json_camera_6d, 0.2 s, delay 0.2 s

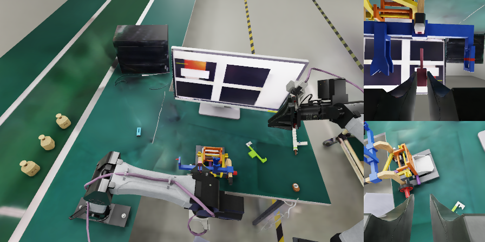R 326 3 739, -89 4 45, 34 -59 73, 21. L 62 164 696, 5 -10 99, -100 -1 5, 13. Camera 869, 0 -61 -79
{"right": {"position": [0.326, 0.003, 0.739], "rotation": [-0.293, -0.808, -0.511, 0.339, -0.588, 0.735], "gripper": 0.021}, "left": {"position": [0.062, 0.164, 0.696], "rotation": [-0.005, 0.995, 0.097, -0.999, -0.010, 0.047], "gripper": 0.013}}

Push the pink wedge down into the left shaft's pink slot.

{"right": {"position": [0.326, 0.003, 0.739], "rotation": [-0.292, -0.809, -0.511, 0.339, -0.587, 0.735], "gripper": 0.021}, "left": {"position": [0.065, 0.174, 0.706], "rotation": [-0.057, 0.989, 0.134, -0.997, -0.063, 0.039], "gripper": 0.000}}
